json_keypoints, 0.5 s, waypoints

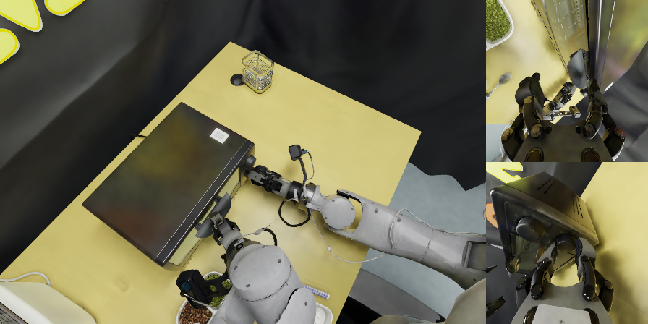R 471 -189 81, 99 12 -7, 0 -53 -85, 35. L 426 2 185, 54 -19 -82, 77 -28 57, 83. Camera 327 67 765, 25 -36 -90, -83 -56 0
{"right": {"points": [352.6, -202.9, 89.0, 471.3, -174.1, 104.0, 471.5, -203.0, 57.3]}, "left": {"points": [360.7, 24.9, 282.9, 465.3, -12.6, 214.2, 385.9, 16.2, 155.0]}}

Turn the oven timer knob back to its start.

{"right": {"points": [353.5, -199.5, 93.0, 472.3, -172.1, 97.4, 472.4, -202.9, 65.6]}, "left": {"points": [360.7, 25.0, 282.9, 465.7, -12.6, 214.6, 385.7, 16.6, 154.8]}}
